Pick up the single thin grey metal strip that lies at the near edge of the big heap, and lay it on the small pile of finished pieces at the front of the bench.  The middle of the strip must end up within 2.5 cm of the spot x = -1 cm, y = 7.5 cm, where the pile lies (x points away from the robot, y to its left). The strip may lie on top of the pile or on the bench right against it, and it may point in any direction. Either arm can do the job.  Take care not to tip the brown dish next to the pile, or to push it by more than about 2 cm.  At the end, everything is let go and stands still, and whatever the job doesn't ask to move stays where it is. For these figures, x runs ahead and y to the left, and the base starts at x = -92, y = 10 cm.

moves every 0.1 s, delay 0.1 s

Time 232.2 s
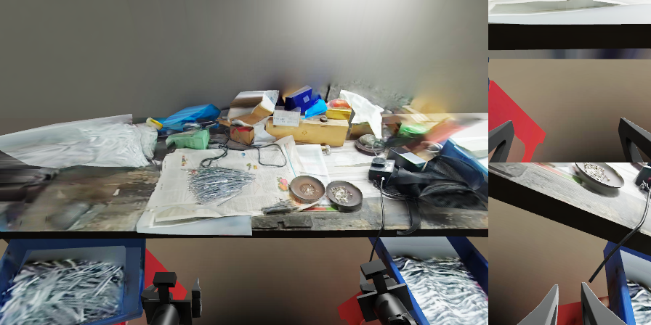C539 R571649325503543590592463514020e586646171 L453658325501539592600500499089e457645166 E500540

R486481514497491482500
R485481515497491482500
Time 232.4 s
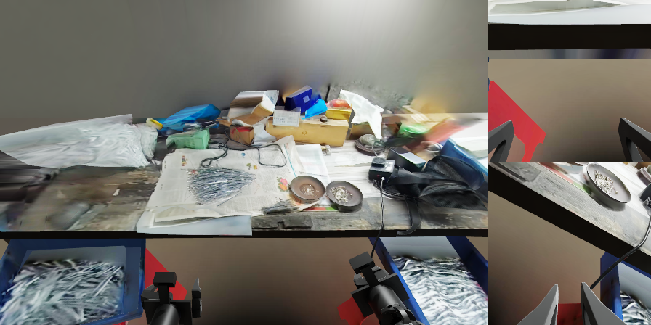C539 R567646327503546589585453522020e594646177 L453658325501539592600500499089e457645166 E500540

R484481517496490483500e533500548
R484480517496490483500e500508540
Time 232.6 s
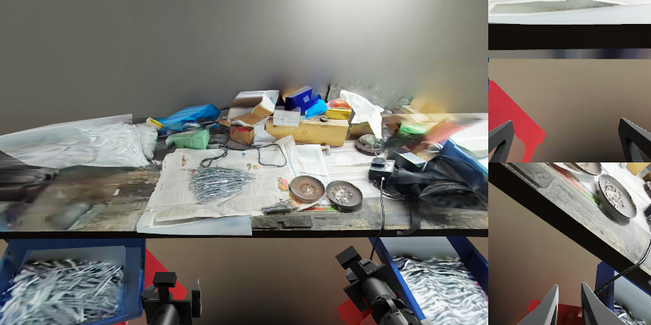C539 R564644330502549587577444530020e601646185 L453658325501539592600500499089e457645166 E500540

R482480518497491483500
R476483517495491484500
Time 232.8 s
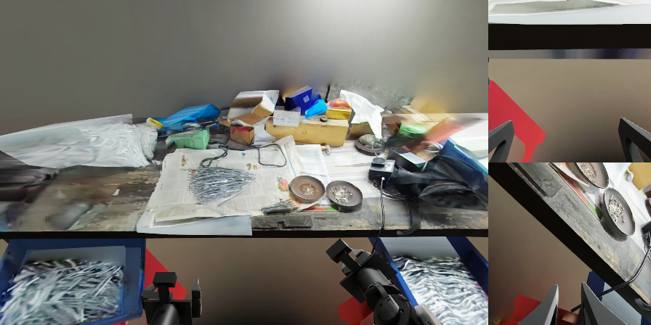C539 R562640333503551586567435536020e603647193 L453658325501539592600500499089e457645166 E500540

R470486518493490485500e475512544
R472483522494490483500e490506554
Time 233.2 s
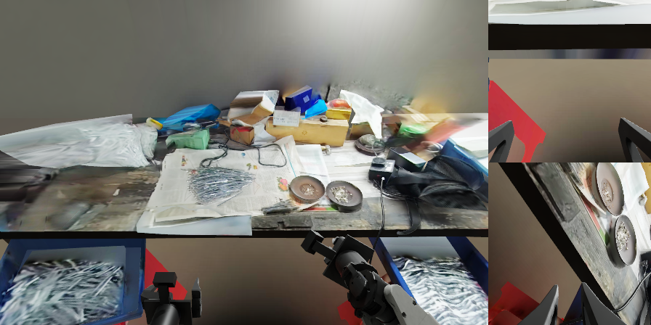C539 R551637338502559581548429551020e596650207 L453658325501539592600500499089e457645166 E500540

R474484525493487483500e503493565
R472484527493487482500e492493565
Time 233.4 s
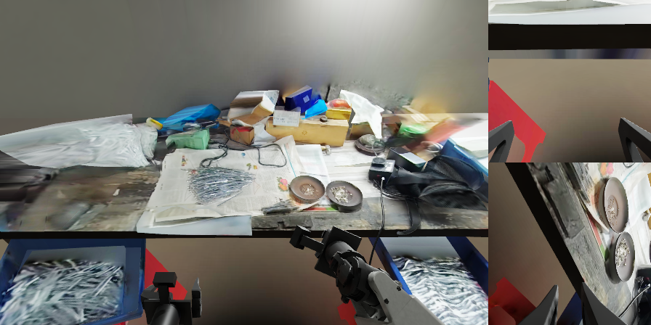C539 R546635341502563577538428558020e598650217 L453658325501539592600500499089e457645166 E500540

R466484527492486483500e482493564
R465485528491486484500e474493560
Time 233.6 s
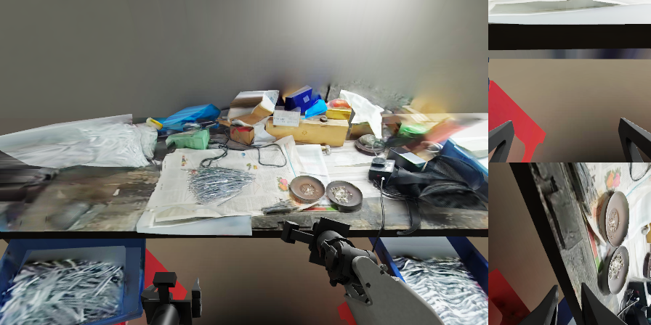C539 R542634345502567574525428565020e597649227 L453658325501539592600500499089e457645166 E500540

R464486529491486486500e469491558
R463486529491486487500e469488556
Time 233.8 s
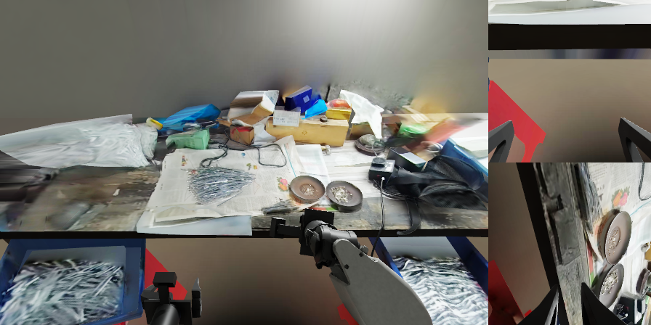C539 R536633349503572569512431572020e593647238 L453658325501539592600500499089e457645166 E500540

R476489519495491493500
R478490518495492494500
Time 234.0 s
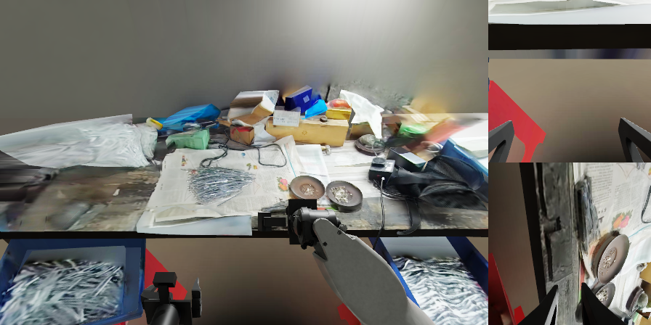C539 R529631354502576565500435576020e588646247 L453658325501539592600500499089e457645166 E500540

R476496518492490492500
R480499515494492493500
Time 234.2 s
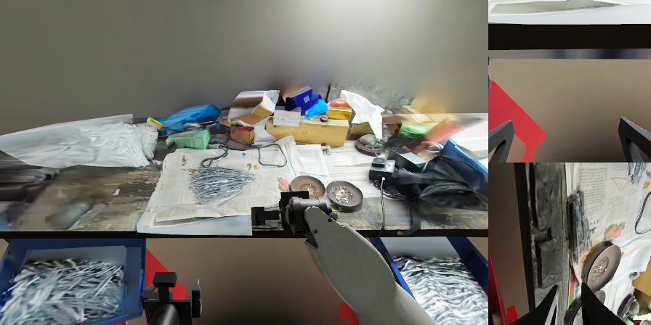C539 R526631356502579561493439579020e585644253 L453658325501539592600500499089e457645166 E500540

R478490519496492495500
R474494519492489494500
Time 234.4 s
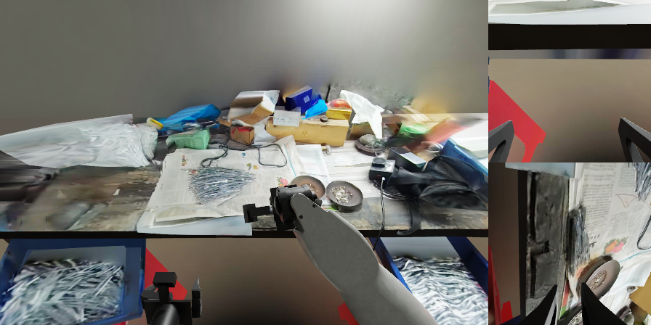C539 R521630360502581558485443581020e582641260 L453658325501539592600500499089e457645166 E500540

R479500514492492495500
R478493518494492496500
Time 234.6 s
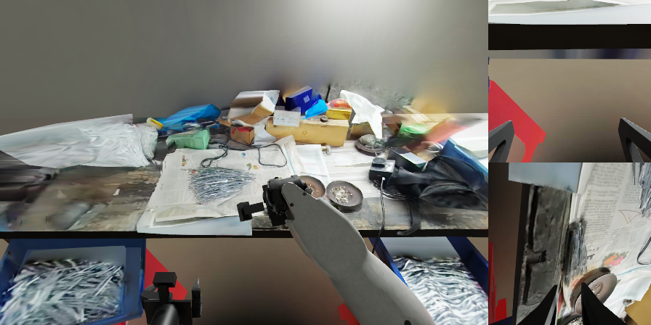C539 R517631363502585552477450583020e580638265 L453658325501539592600500499089e457645166 E500540

R473496519491489494500
R480501517492492495500
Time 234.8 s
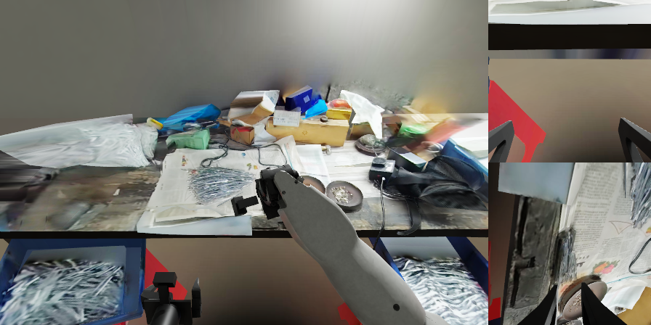C539 R513631366502588548470455584020e576636270 L453658325501539592600500499089e457645166 E500540

R477496518493492497500
R473499519490489496500e484473532
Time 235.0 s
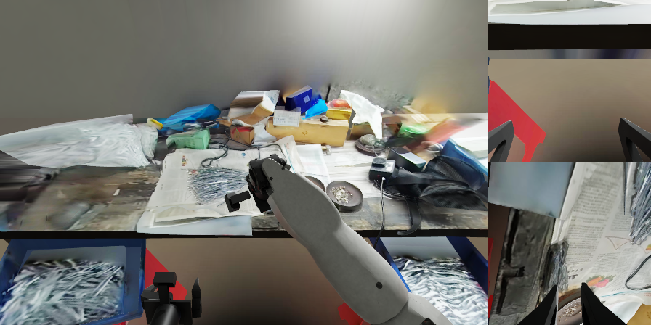C539 R509631369501590543464460584020e572632275 L453658325501539592600500499089e457645166 E500540

R482504516491493496500e492476528
R482498520492493497500
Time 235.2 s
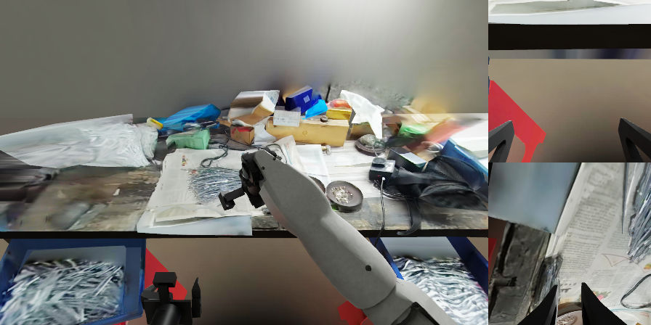C539 R504633372501593536458468585020e570628280 L453658325501539592600500499089e457645166 E500540

R479499524489491497500
R481502517491493498500e487473525
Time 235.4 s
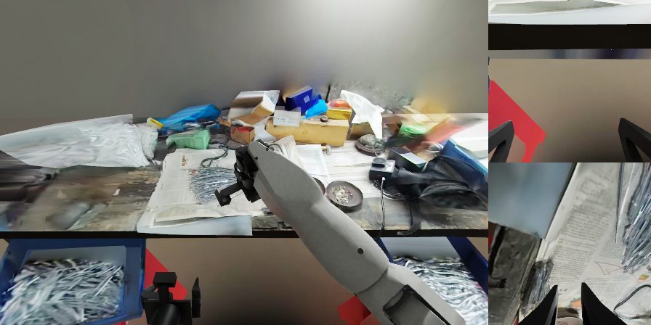C539 R501634376501596530452474584020e567623285 L453658325501539592600500499089e457645166 E500540

R483499515492494499500
R486501516491494499500
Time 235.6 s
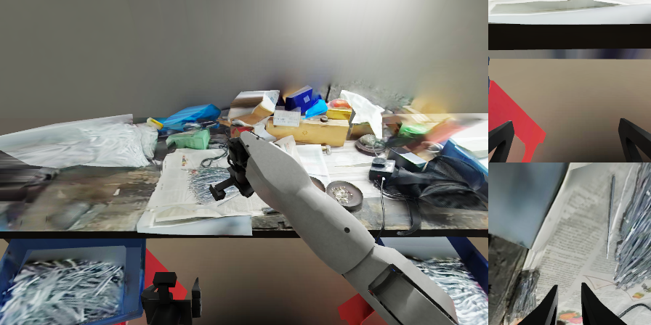C539 R496634378500597523447481583020e564618290 L453658325501539592600500499089e457645166 E500540

R490507519490495498500e486471521
R489503510494496499500e497475518
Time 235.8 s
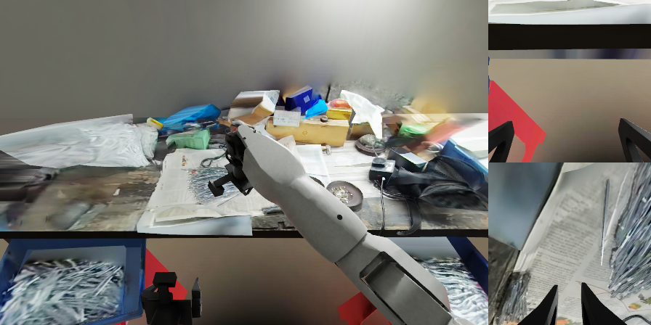C539 R495637382500599515445487582020e561614293 L453658325501539592600500499089e457645166 E500540

R493497511496498499500
R497498512496499500500
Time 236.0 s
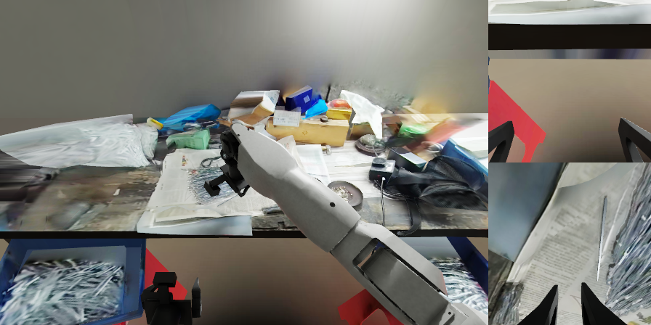C539 R492638383501599511442491581020e560610296 L453658325501539592600500499089e457645166 E500540

R496503510495499500500
R494504506495499501500e499480512
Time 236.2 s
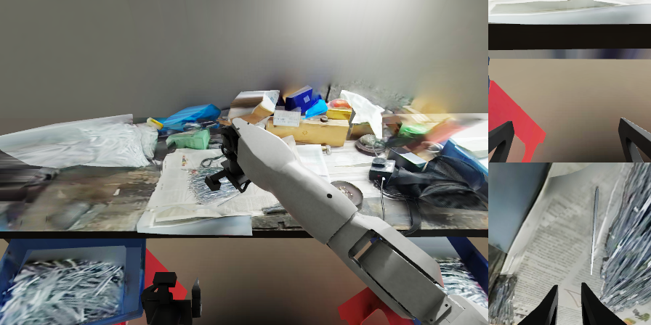C539 R493637385501600508442494581020e558607298 L453658325501539592600500499089e457645166 E500540

R493503505495498501500e501478514
R499497510497499499500
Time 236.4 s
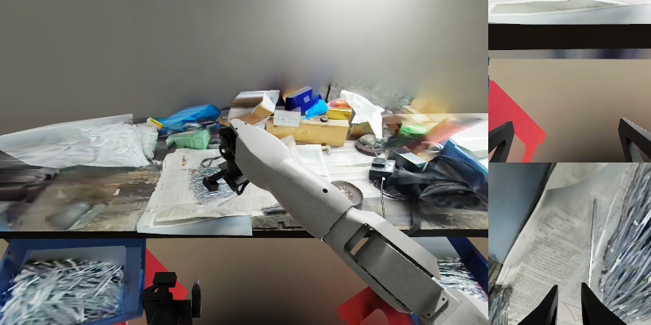C539 R489640385499600503440497580020e557604300 L453658325501539592600500499089e457645166 E500540

R502495513498500499500
R497499507497499500500
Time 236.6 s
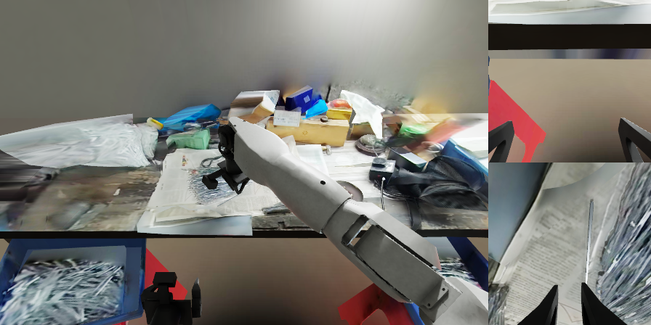C539 R490639387500600501440499580020e556601302 L453658325501539592600500499089e457645166 E500540

R494500502e499488506
R494499500e503491505
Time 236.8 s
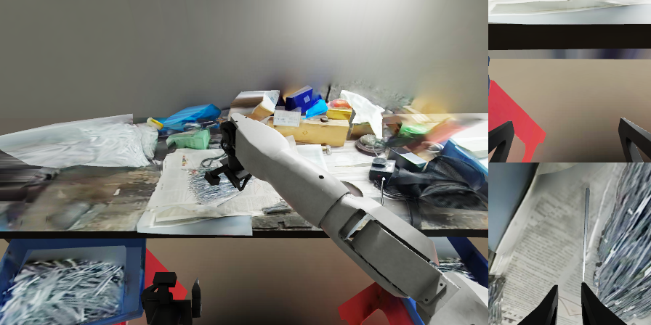C539 R490640388500600499440501580020e555599303 L453658325501539592600500499089e457645166 E500540

R501497503
R504495505
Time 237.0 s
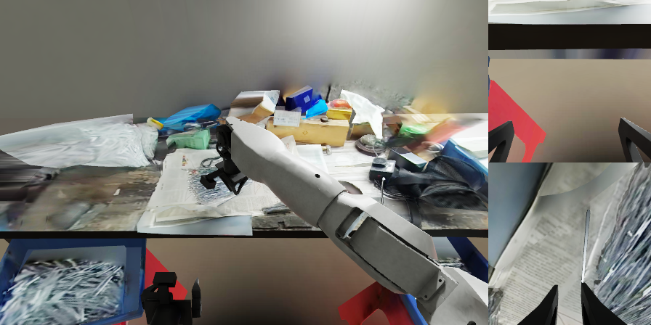C539 R488641387500600498438502578020e555597303 L453658325501539592600500499089e457645166 E500540

R503497503
R502499501
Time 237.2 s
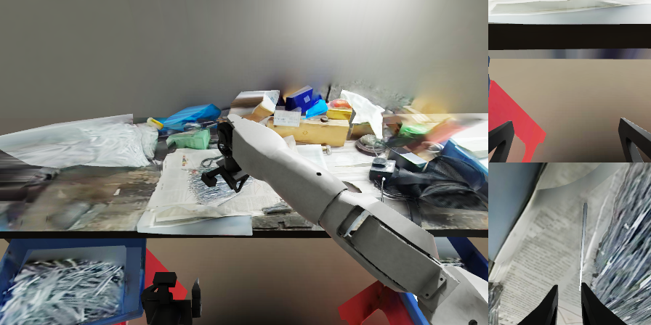C539 R489640388500600498438501579020e555597304 L453658325501539592600500499089e457645166 E500540

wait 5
R498501500
R495502499
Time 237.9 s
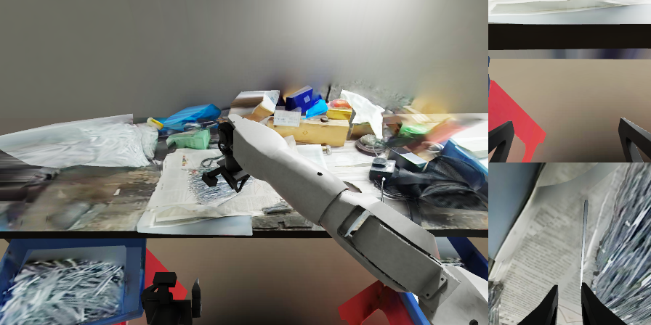C539 R489640388500600498439501579020e555597304 L453658325501539592600500499089e457645166 E500540

R493502498
R492502497e504491505
R491502497e505489506
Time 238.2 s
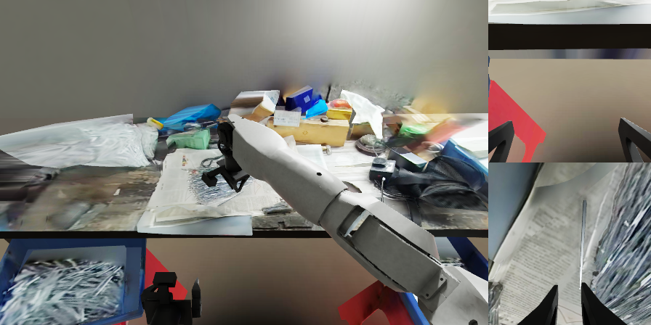C539 R488640388500600499439501579020e555597304 L453658325501539592600500499089e457645166 E500540

R495499500
R496496503
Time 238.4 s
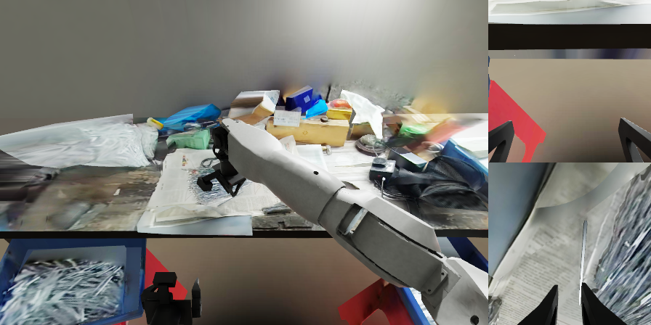C539 R485642386500600498438502579020e556595305 L453658325501539592600500499089e457645166 E500540

R495500500
R494503498e503491504
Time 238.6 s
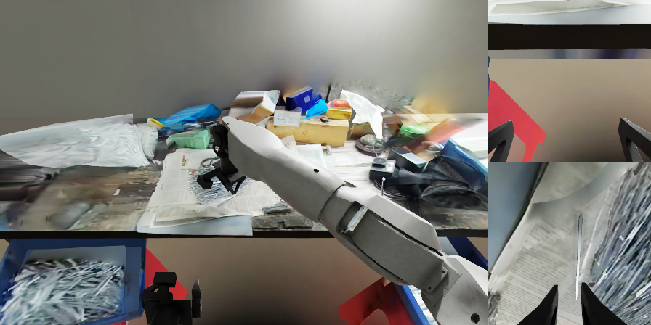C539 R486641387500600499439501579020e556594305 L453658325501539592600500499089e457645166 E500540

R492503497e503490505
R494499499
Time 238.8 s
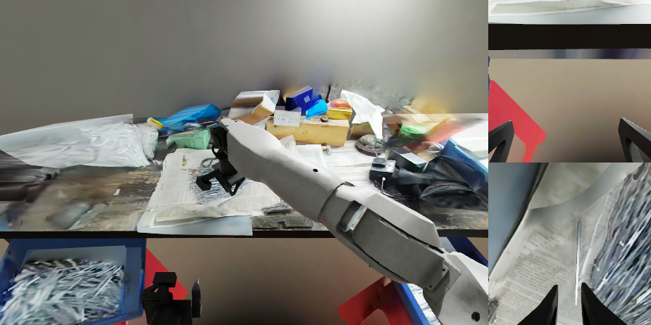C539 R484643386500600498439502579020e556593305 L453658325501539592600500499089e457645166 E500540

R495497502
R493501500
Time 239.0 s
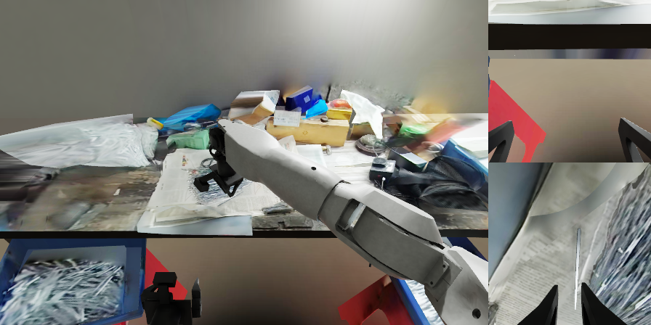C539 R483642386500600498439501579020e556592306 L453658325501539592600500499089e457645166 E500540

R492504498500501500500e500492503
R491503497e501490504
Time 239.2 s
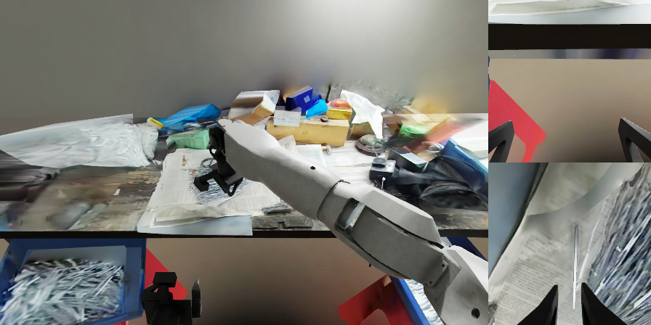C539 R483643386500600499439501580020e556591306 L453658325501539592600500499089e457645166 E500540

R494500499
R495498502
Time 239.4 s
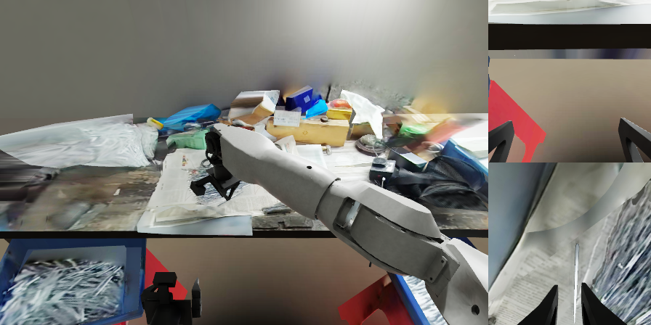C539 R480644384500600498439502579020e555590307 L453658325501539592600500499089e457645166 E500540

R495501500
R495505499
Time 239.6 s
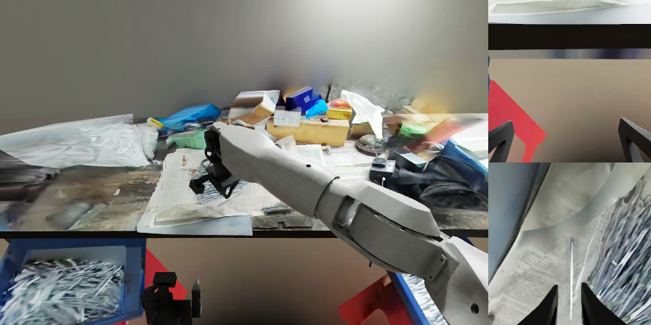C539 R480644385500600499440501580020e555590307 L453658325501539592600500499089e457645166 E500540

R494507498e500494502
R494506497e501493503
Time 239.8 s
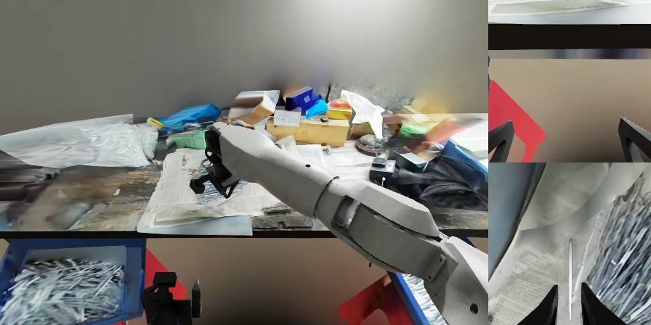C539 R480645385500600499440501580020e555589307 L453658325501539592600500499089e457645166 E500540

R498503500
R500499504
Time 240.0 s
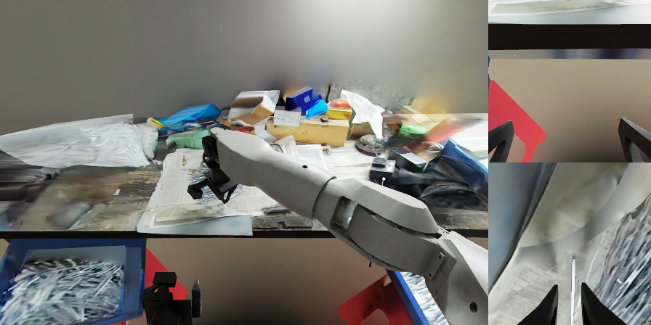C539 R478647384500600498439502579020e555588307 L453658325501539592600500499089e457645166 E500540

R499501502
R499503500
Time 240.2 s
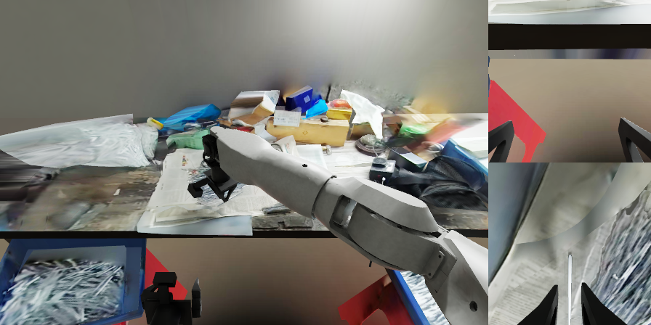C539 R479647384500600499440501580020e554588307 L453658325501539592600500499089e457645166 E500540

R499503500e503494503
R500503500e504493503
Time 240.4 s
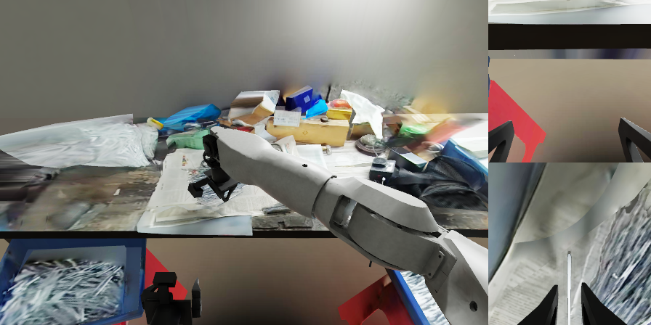C539 R478648384500600499440501580020e554588308 L453658325501539592600500499089e457645166 E500540

R501501501
R500499503
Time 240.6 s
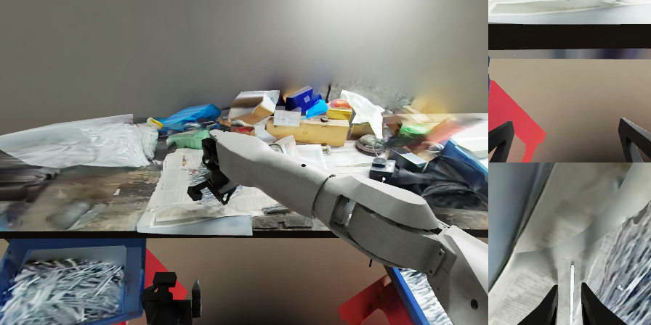C539 R478649383500600498439502579020e555587308 L453658325501539592600500499089e457645166 E500540

R500501502
R500502501
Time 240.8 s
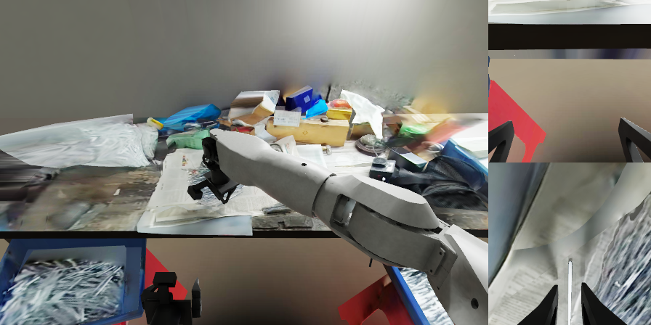C539 R478649384500600498439501579020e555587308 L453658325501539592600500499089e457645166 E500540

R499503500
R499503500e502495502
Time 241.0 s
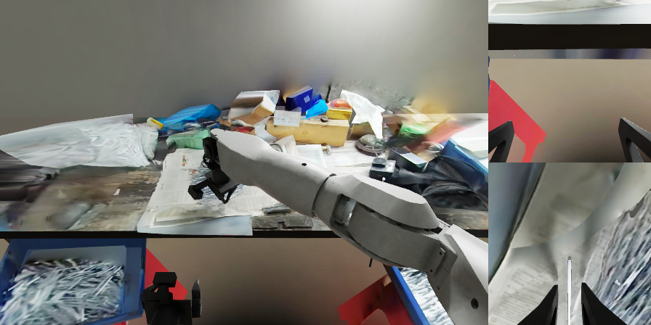C539 R478649384500600499440501580020e555587308 L453658325501539592600500499089e457645166 E500540

R499503500e502494503
R501502501
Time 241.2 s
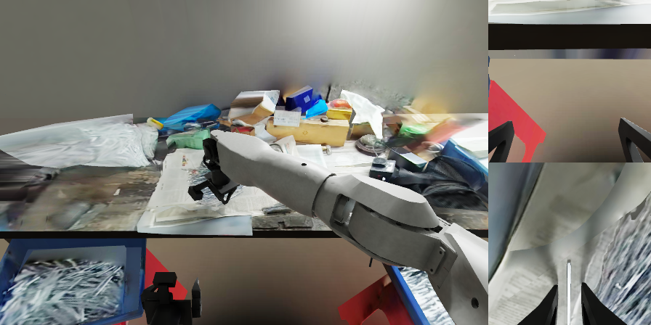C539 R478650384500600498439501580020e555586308 L453658325501539592600500499089e457645166 E500540

R500501502
R499502501
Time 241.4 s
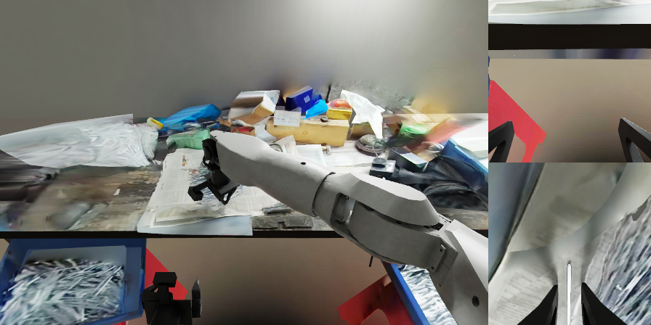C539 R478650384500600499439501580020e555585309 L453658325501539592600500499089e457645166 E500540

R499503500
R499504499
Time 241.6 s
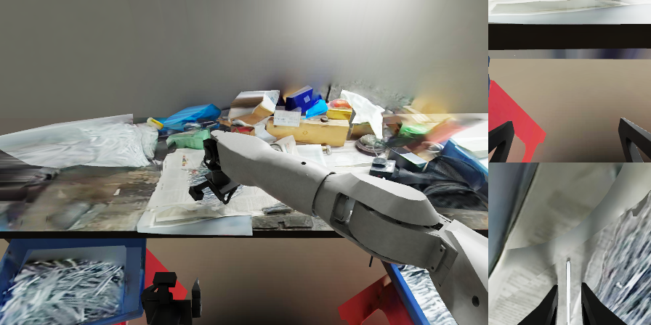C539 R479650385500600499440501580020e555585309 L453658325501539592600500499089e457645166 E500540

R499504499
R499504500e501496502
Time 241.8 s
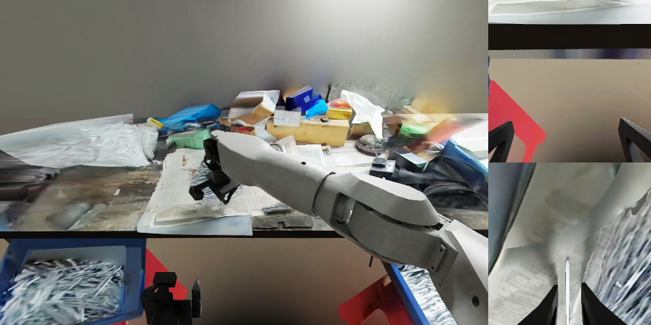C539 R479650385500600499440501580020e555585309 L453658325501539592600500499089e457645166 E500540

R499504500e501495502
R500500500
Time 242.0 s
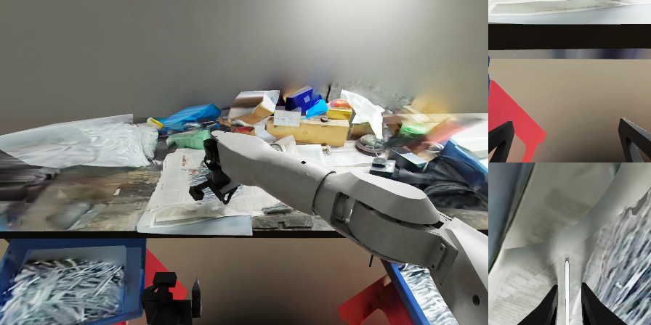C539 R479651385500600499440501580020e555585309 L453658325501539592600500499089e457645166 E500540

R500500500
hold
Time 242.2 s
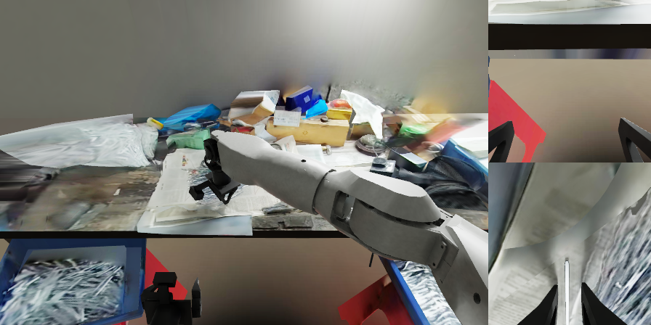C539 R479651385500600499440501580020e555584309 L453658325501539592600500499089e457645166 E500540

R500502499
R500502499500500500495
R499502500500500500495
R499502500500500500493
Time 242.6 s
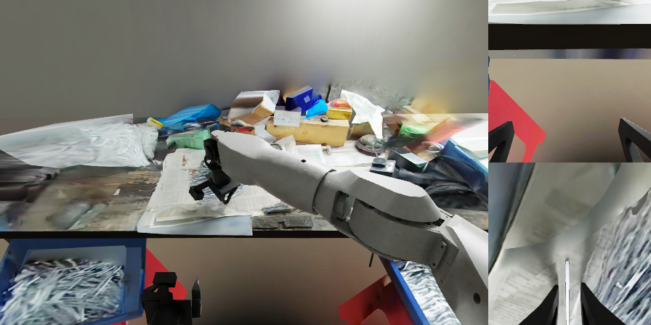C539 R479651385500600499440501580017e555584309 L453658325501539592600500499089e457645166 E500540

R499502500500500500494
R499502500500500500494
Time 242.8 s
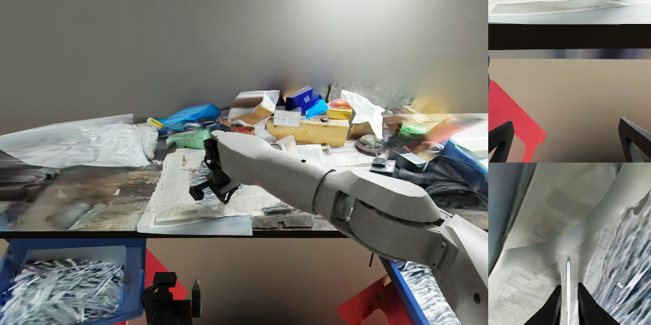C539 R479651385500600498440501580012e555584309 L453658325501539592600500499089e457645166 E500540

R499502501501500500495
R499502501501500501495
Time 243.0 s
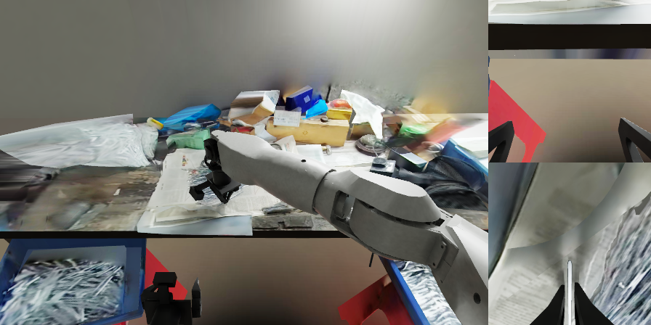C539 R479651385500600498440502580006e555584309 L453658325501539592600500499089e457645166 E500540

R499502501501500501495
hold
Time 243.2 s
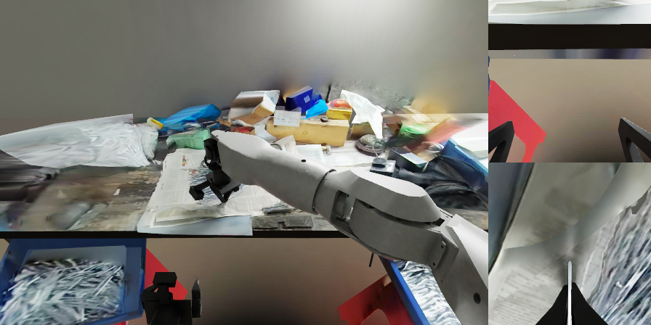C539 R479651385500600499440501580003e555584309 L453658325501539592600500499089e457645166 E500540

hold
hold
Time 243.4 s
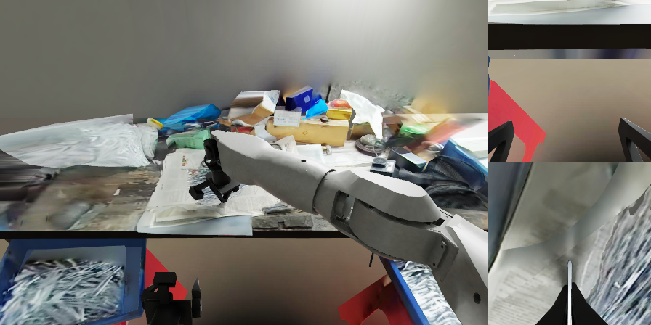C539 R479651385500600499440500580003e555584309 L453658325501539592600500499089e457645166 E500540

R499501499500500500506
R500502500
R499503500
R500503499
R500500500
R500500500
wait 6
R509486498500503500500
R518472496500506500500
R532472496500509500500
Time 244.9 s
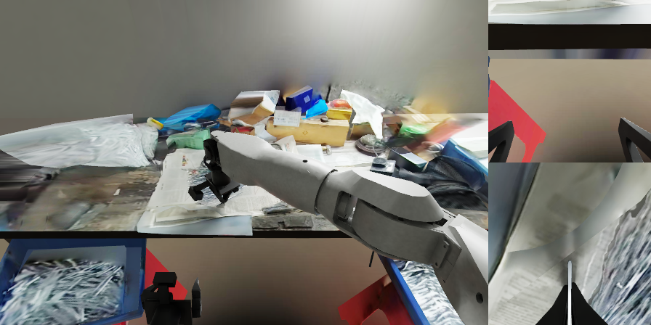C539 R479649383500600499442501581003e558584310 L453658325501539592600500499089e457645166 E500540

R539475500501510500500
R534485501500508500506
